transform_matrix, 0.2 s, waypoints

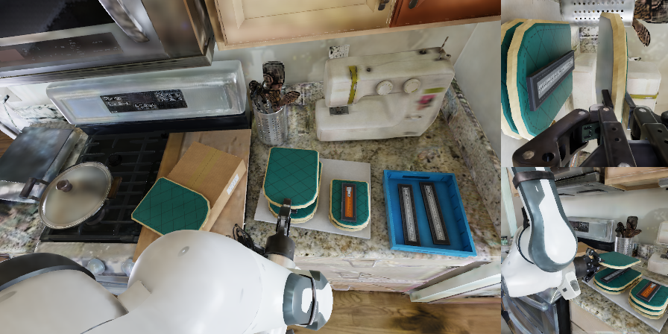R 460 -180 144, 98 -13 -17, 16 -6 98, 15. Camera 142 -205 847, 53 16 -83, 7 -99 -15
matrix: 0.139 0.165 0.977 0.460 0.990 -0.063 -0.130 -0.180 0.041 0.984 -0.172 0.144; gripper: 0.015

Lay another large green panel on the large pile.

matrix: 0.155 0.177 0.972 0.466 0.988 -0.034 -0.151 -0.185 0.006 0.984 -0.180 0.127; gripper: 0.000
